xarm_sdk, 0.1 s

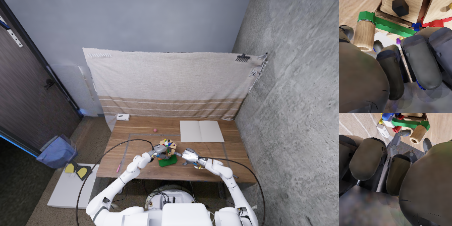R 419 -34 278, 23 47 -85, -65 -57 -50, 92, tips -25 -114 238, -28 -219 239, 4 -138 136, 28 -137 128, 36 -151 114. L 473 50 228, -6 -49 -87, 98 -21 5, 36, tips -57 145 222, -54 189 223, -24 140 124, -1 144 121, 16 150 113. Camera -42 73 1317, 67 -2 -74, -2 -100 1
right.set_servo_cartesian([418.7, -33.7, 278.0, -149.7, 10.2, -42.7])
right.set_gripper_position(835)
right.move_thumb(-24.8, -114.1, 238.3)
right.move_index(-28.2, -219.5, 238.5)
right.move_middle(3.7, -138.2, 136.1)
right.move_ring(28.2, -136.9, 127.7)
right.move_little(36.3, -150.8, 114.1)
left.set_servo_cartesian([472.9, 50.5, 227.6, 176.6, 29.6, 76.4])
left.set_gripper_position(325)
left.move_thumb(-56.7, 145.2, 221.7)
left.move_index(-53.8, 188.9, 222.6)
left.move_middle(-24.2, 140.1, 124.4)
left.move_ring(-0.8, 144.2, 121.4)
left.move_little(16.0, 150.4, 113.2)

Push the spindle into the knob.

right.set_servo_cartesian([418.8, -33.8, 278.0, -149.7, 10.2, -42.7])
right.set_gripper_position(826)
right.move_thumb(-24.8, -114.5, 238.4)
right.move_index(-27.9, -218.9, 238.6)
right.move_middle(3.6, -138.3, 135.9)
right.move_ring(28.3, -136.8, 127.9)
right.move_little(36.3, -150.9, 114.0)
left.set_servo_cartesian([473.2, 51.1, 229.4, 176.5, 29.5, 76.3])
left.set_gripper_position(345)
left.move_thumb(-56.6, 145.3, 221.7)
left.move_index(-53.4, 188.1, 222.5)
